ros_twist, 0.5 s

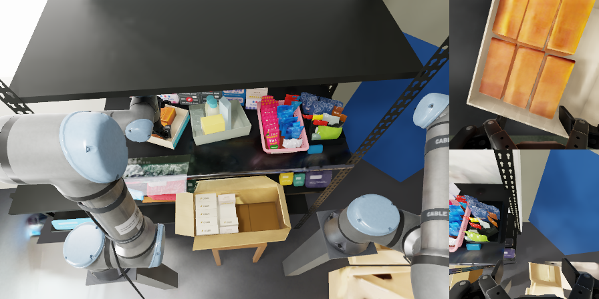R 263 -624 317, 49 -1 -87, 1 -100 2, 87. L 433 267 29, 1 11 -99, -12 -99 -11, 80. Camera -185 24 967, 50 -3 -86, -10 -100 -2

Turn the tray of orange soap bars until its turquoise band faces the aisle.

right_twist: {linear: {x: 0.000, y: 0.000, z: 0.000}, angular: {x: 0.00, y: 0.00, z: 0.00}}
right_gripper: {position: 0.087}
left_twist: {linear: {x: 0.045, y: 0.060, z: 0.007}, angular: {x: 0.12, y: 0.09, z: -0.83}}
left_gripper: {position: 0.079}
